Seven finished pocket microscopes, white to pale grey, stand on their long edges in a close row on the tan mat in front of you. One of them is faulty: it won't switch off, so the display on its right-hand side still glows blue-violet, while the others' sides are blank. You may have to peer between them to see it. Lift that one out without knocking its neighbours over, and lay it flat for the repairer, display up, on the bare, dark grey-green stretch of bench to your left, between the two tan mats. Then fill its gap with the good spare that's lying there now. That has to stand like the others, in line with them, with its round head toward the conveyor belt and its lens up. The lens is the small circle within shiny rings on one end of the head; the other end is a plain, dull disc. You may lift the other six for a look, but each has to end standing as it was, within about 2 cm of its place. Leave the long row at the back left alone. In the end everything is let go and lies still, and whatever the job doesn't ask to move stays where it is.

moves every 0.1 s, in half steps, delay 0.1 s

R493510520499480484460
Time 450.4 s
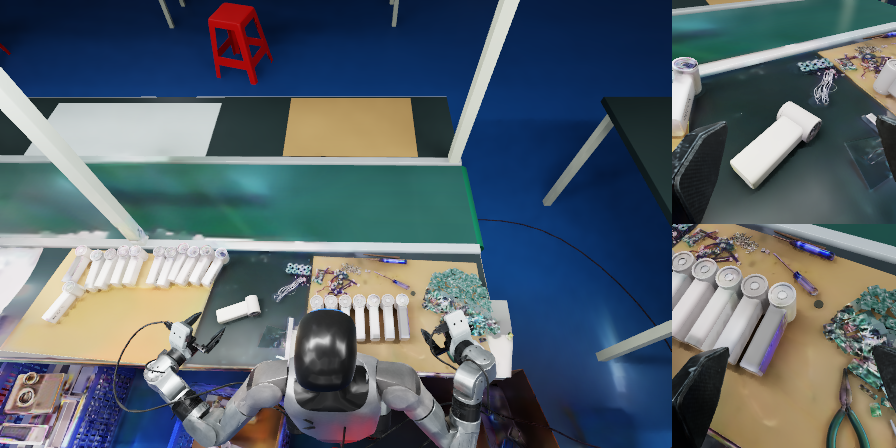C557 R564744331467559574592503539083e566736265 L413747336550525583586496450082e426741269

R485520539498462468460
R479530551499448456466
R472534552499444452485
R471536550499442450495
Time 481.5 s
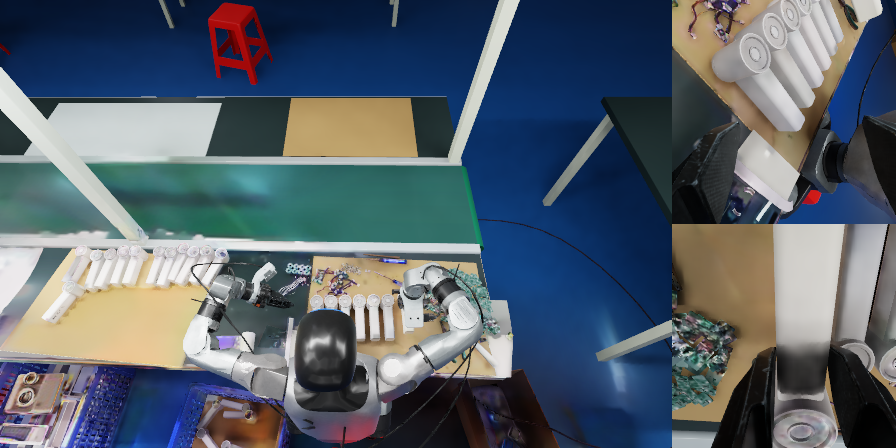C557 R548761348498600499400498500027e569700317 L465751349584555496543431442067e417718310

R499546508
R499546508
R499544508
R499542508
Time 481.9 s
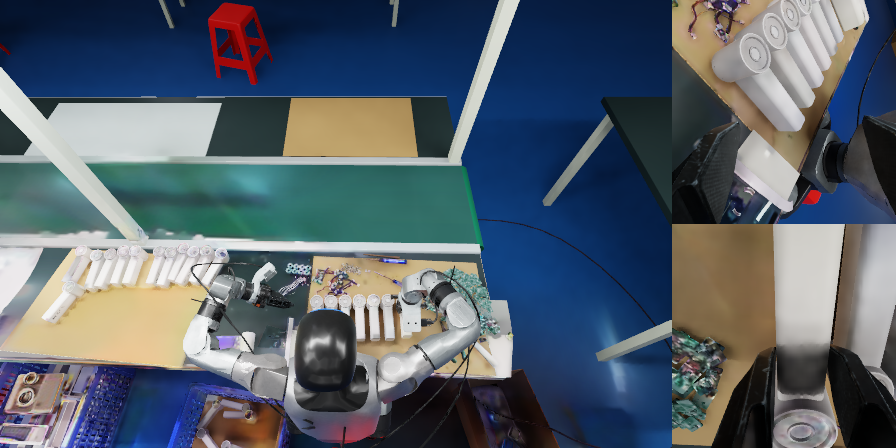C557 R548771348498600499400498501027e569704318 L465751349584555496543431442067e417718310

R499534508
R501526508
R501516508
R500512506
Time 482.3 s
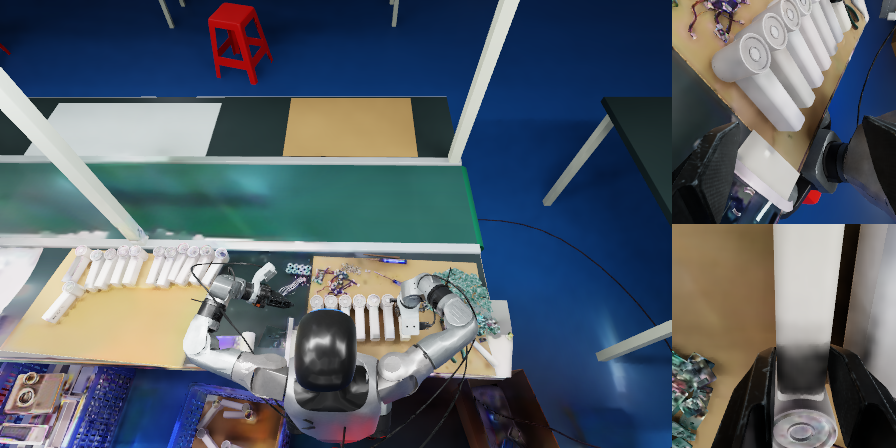C557 R548776348498600499400498501027e569707319 L465751349584555496543431442067e417718310

R500506506
R500504504
R500504502
R500504502
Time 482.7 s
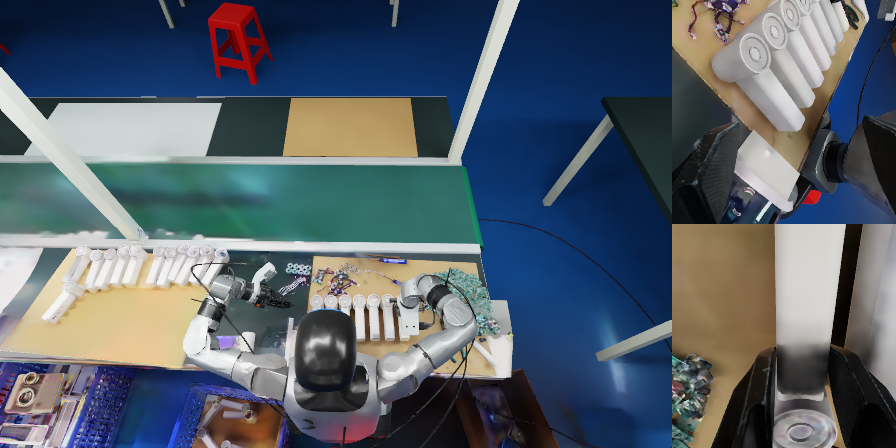C557 R548776348497600500400497500027e569707320 L465751349584555496543431442067e417718310

R500504502
R500504502
R500504502
R500504502
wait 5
R500504502502500500514
R500504502502500500509
R500502500500500500506
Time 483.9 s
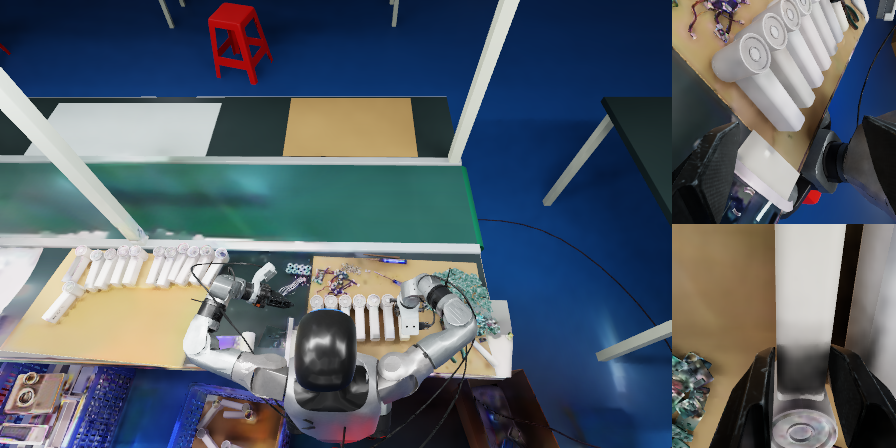C557 R548777349498600501400498501032e569708320 L465751349584555496543431442067e417718310

hold
hold
hold
R500480502
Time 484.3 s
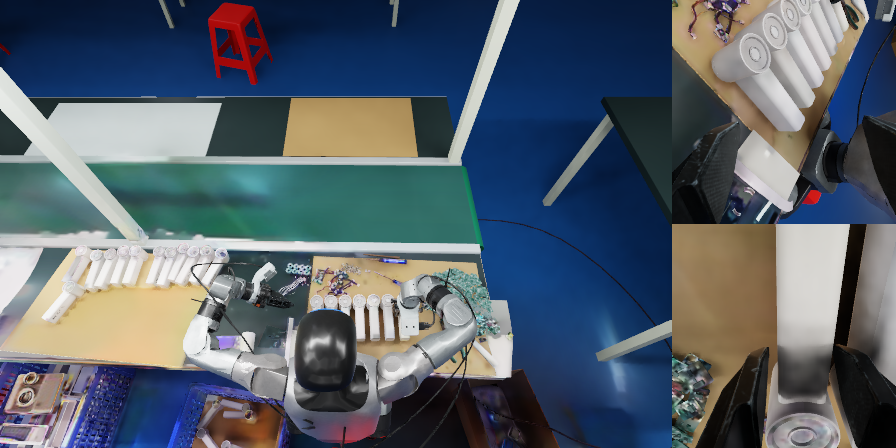C557 R548777349498600501400498500035e569707319 L465751349584555496543431442067e417718310

R500460502
R500446500
R498444496
R498438494498500500535
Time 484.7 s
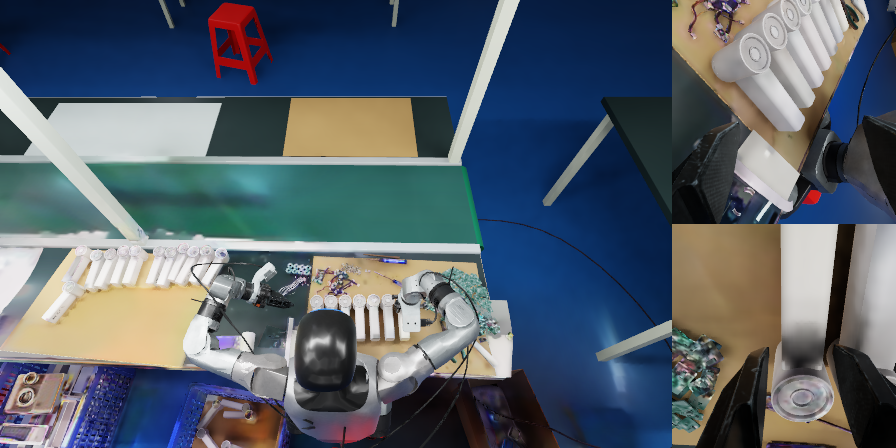C557 R548770350498600502400498501035e569704318 L465751349584555496543431442067e417718310

R498432494498500500535
R498442494498500502522
R498454494496500502505
R500476496
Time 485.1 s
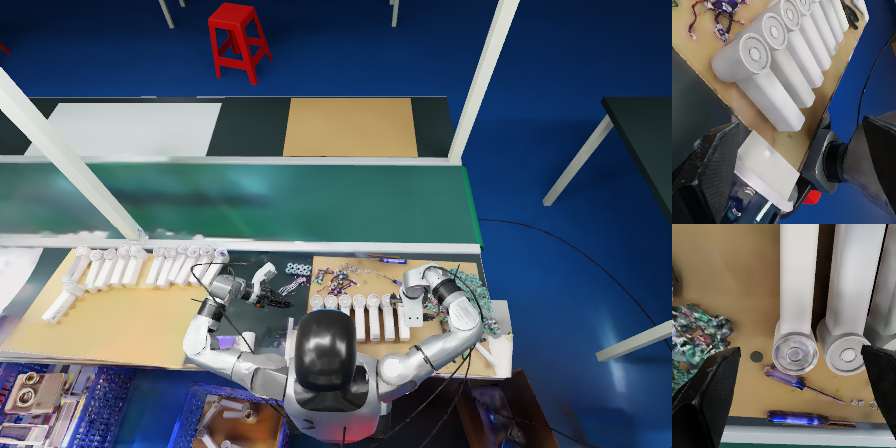C557 R548758349498600502400498500070e569699317 L465751349584555496543431442067e417718310

R500490496
hold
hold
hold
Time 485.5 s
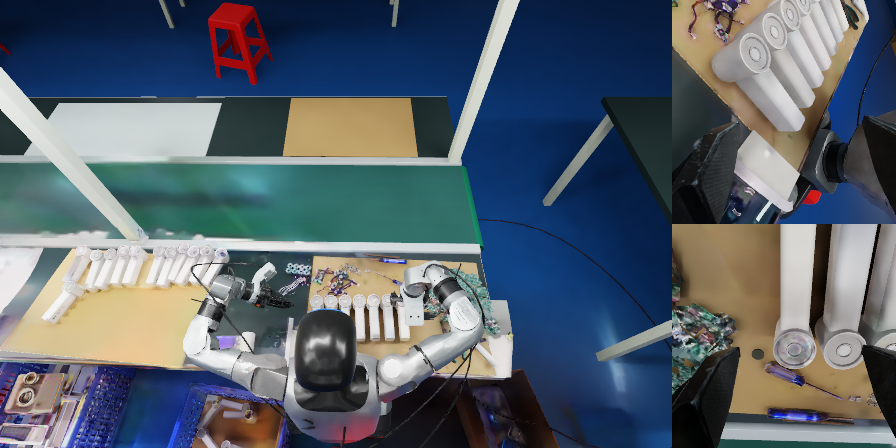C557 R548757349498600501400498500070e569698316 L465751349584555496543431442067e417718310

hold
hold
hold
hold
hold
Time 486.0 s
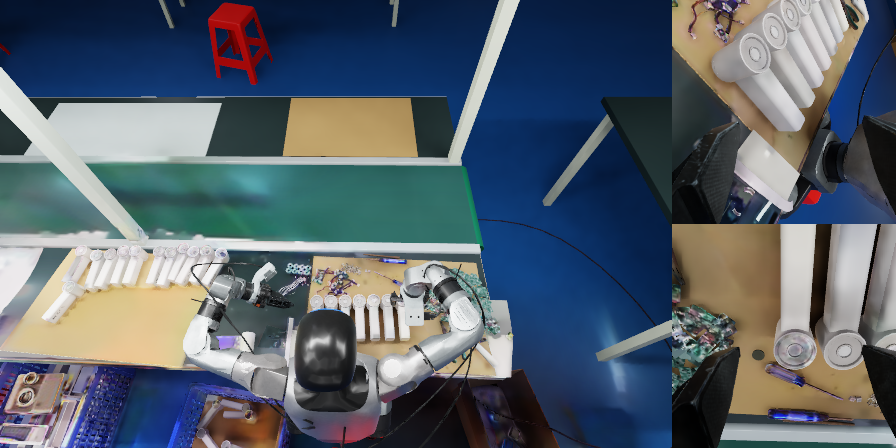C557 R548757349498600501400498500070e569698316 L465751349584555496543431442067e417718310

hold
hold
hold
hold
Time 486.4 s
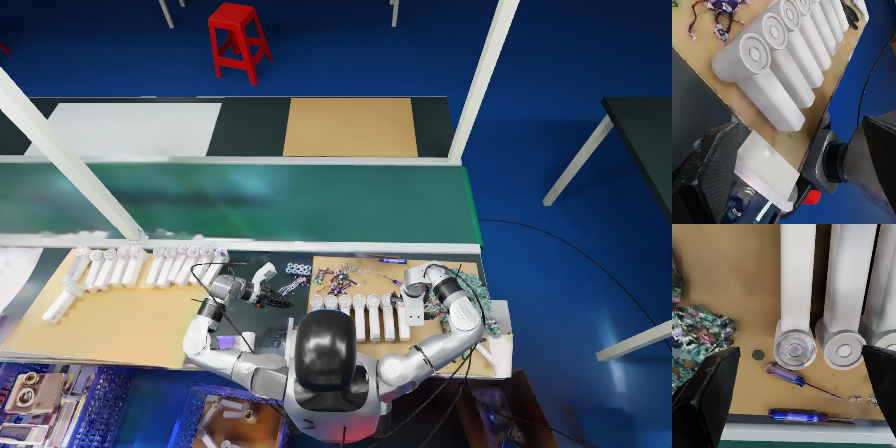C557 R548757349498600500400498500070e569698316 L465751349584555496543431442067e417718310

hold
hold
